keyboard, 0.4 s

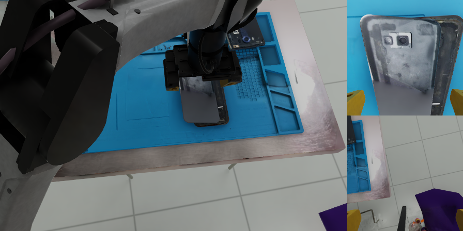R 423 250 220, 1 88 47, 100 1 -3, 94. L 56 527 301, 0 100 0, 100 -1 10, 84. Camera 570, 1 92 40, 100 -1 0

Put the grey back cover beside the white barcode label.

L> f7
